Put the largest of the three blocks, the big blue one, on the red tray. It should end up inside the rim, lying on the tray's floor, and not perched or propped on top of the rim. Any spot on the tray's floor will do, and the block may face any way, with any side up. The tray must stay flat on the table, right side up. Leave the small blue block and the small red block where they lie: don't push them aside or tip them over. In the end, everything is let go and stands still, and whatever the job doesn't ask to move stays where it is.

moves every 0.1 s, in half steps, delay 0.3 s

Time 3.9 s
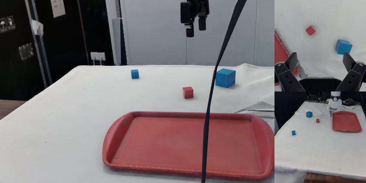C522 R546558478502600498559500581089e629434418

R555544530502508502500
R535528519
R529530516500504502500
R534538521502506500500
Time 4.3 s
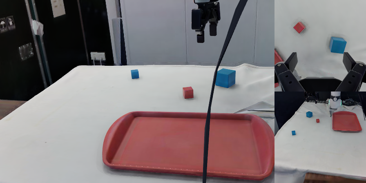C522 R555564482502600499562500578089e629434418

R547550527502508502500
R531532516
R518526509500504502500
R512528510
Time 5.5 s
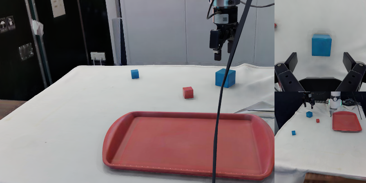C522 R567581489500600499569500573089e617433422

R502512500
R500506500
hold
hold
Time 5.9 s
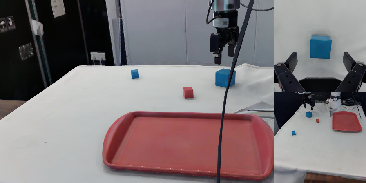C522 R568583489500600499569500573089e612433423

hold
hold
hold
hold
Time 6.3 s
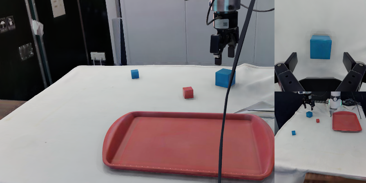C522 R568584489500600500569500573089e609433424

R500514500
R502526498500502500500
R502540498
R498538498
R498532502
R496524501
R498518500
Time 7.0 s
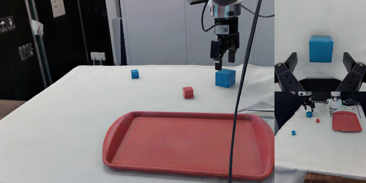C522 R568590489500600500569500572089e598434424

R500516500
R500518500
R496514501500502500500
R498514500
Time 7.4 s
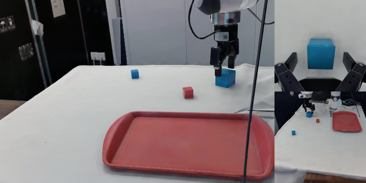C522 R568595489500600500569500572089e586437424

R498514500
R498512498
R498506500500500500460
R498500498500500500460
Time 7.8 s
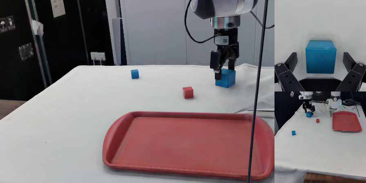C522 R568598489500600500570500572089e582439425

R500500500500500500460
R500500498500500500460
R500500498500500500460
R500500498500500500460
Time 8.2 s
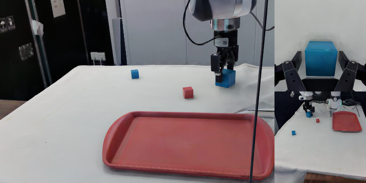C522 R568598489500600500570500572064e581440425

R500500498500500500460
R500500498500500500460
R500500498500500500460
hold
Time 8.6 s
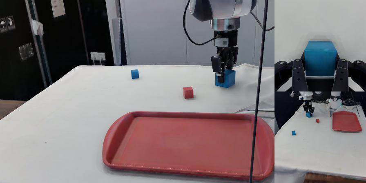C522 R568598489500600500570500572051e581440425

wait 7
R500482500
R500466500
R493440493
R492428489
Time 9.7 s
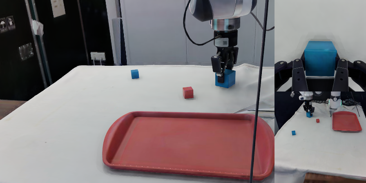C522 R568598489501600500570499572051e585438425

R472426460e722482508
R458422438e714496495
R450436427e660502486
R449454429506502499490e596504481
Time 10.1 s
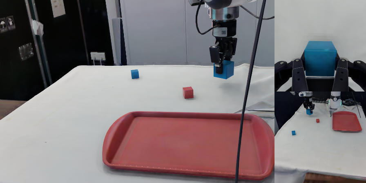C522 R565588486499600499570501572051e603434422

R456484438
R481506471
R473502472
R469498456
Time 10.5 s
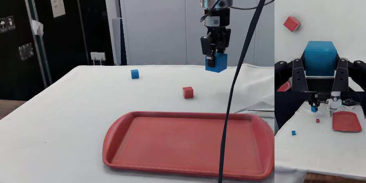C522 R556579473499600500570501572051e625434421

R458500436
R474500462
R477500469
R474500460
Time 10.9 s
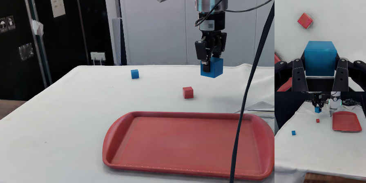C522 R549579462500600500570500572051e623433421

R458500436
R474500460
R479500467
R475502457
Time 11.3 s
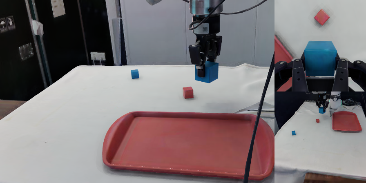C522 R544579455499600500570500572051e621433420

R459502433
R476502459
R479502469
R475500457
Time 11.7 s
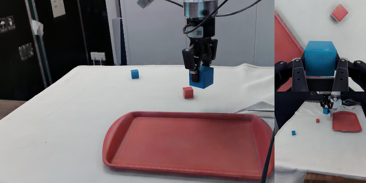C522 R538579445499600500570501572051e619433420

R463500433
R477502459
R479502467
R475500455
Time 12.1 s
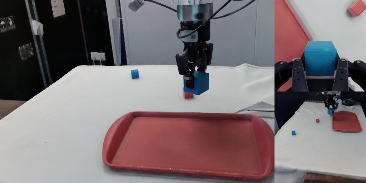C522 R532579435499600500570501572051e615432419

R467502430
R477504459
R481512469
R477520459
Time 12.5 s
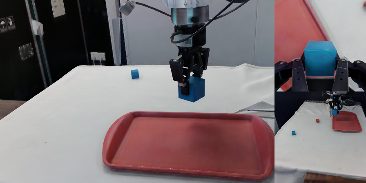C522 R527579425499600500570501572051e611432417

R470528434
R474540449
R484542474
R492540489
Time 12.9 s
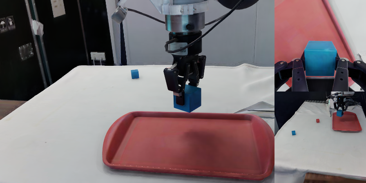C522 R522583413499600500570500572051e602432413

R492528489
R493522491
R494522499
R496522503
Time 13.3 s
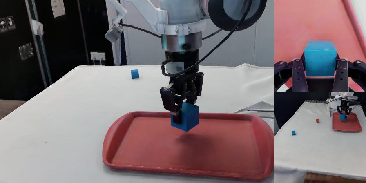C522 R520590408500600500570500571051e590434406

R496518501
R496514499
R498510500
R498512502
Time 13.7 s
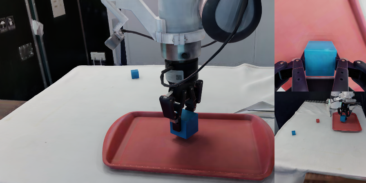C522 R520594408500600500570500571051e585435403

R498514502
R496512503
R496506501
hold
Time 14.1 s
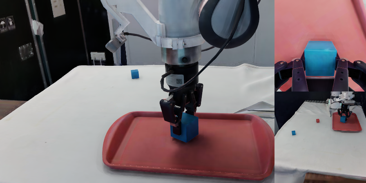C522 R520596408500600500570500571051e583436401

hold
hold
hold
hold
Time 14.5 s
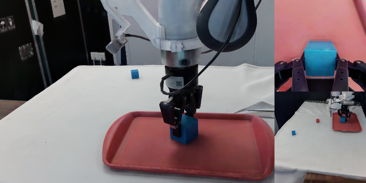C522 R520597408500600500570500571051e581437400

R498502502500498498520
R500502502500500498520
R500502502500500500520
R500500500500500500512
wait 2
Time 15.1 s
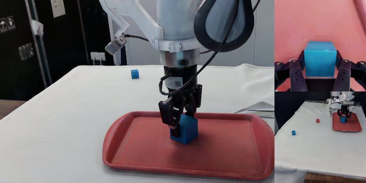C522 R520598408500600500570500572068e581437400

hold
hold
hold
hold
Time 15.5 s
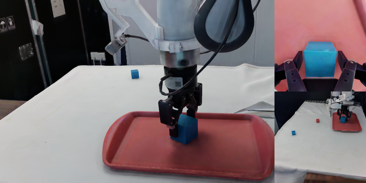C522 R520597408500600500570500572071e581437400

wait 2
R500478500502500500518
R500454500502500500518
R502422498500500500514
R504410501
R503414504
R502426502
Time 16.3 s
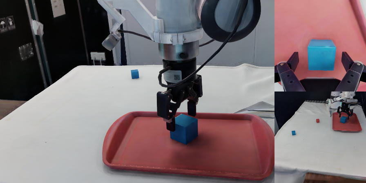C522 R519591408500600500570500572086e588435404

R502446500
R500456500
R500478502
R500494502
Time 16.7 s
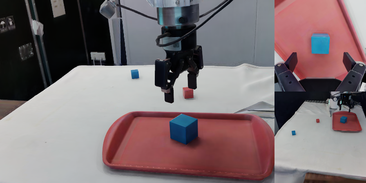C522 R520573408500600500570500572088e608432416

R500504500
hold
hold
hold
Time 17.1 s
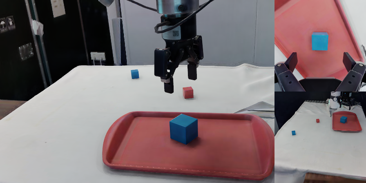C522 R520570408501600500570500571088e613432418

hold
hold
hold
hold
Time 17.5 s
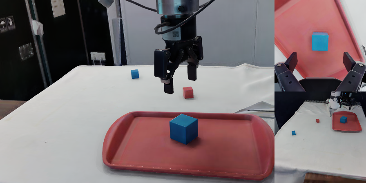C522 R520570408500600500570500572088e612432418

hold
hold
hold
hold
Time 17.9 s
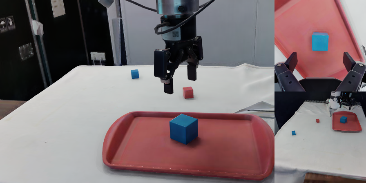C522 R520570408500600500570500572088e612432418

hold
hold
hold
hold
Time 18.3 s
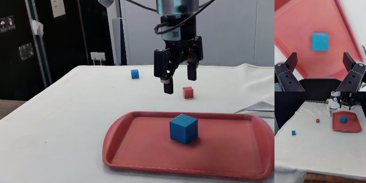C522 R520570408500600500570500572088e612432418

hold
hold
hold
hold
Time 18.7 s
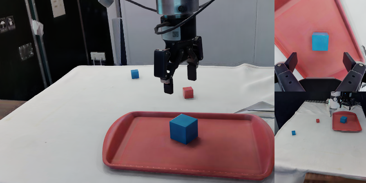C522 R520570408500600500570500572088e612432418

done
